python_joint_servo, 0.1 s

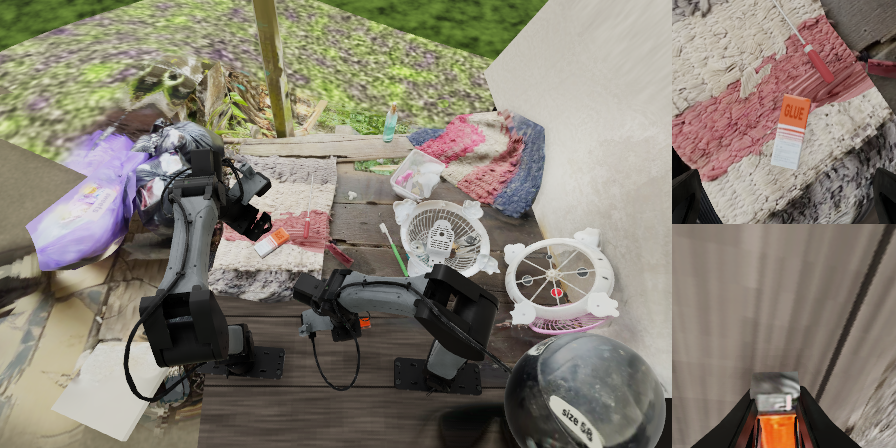R joints 68 96 52 -52 4 -36, 99 -11 24, 2 -11 -99, 97 25 0, 22. L joints 12 76 68 -61 21 41, 296 230 189, 39 -29 -87, -55 -83 3, 97. Camera -161 16 957, 51 2 -86, 7 -100 2
right.servo_j([1.189, 1.667, 0.905, -0.905, 0.062, -0.627])
right.gripper.move(0.022)
left.servo_j([0.203, 1.332, 1.183, -1.065, 0.365, 0.714])
left.gripper.move(0.097)

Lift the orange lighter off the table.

right.servo_j([1.193, 1.573, 1.074, -1.160, 0.062, -0.623])
right.gripper.move(0.019)
left.servo_j([0.206, 1.333, 1.184, -1.066, 0.369, 0.716])
left.gripper.move(0.098)
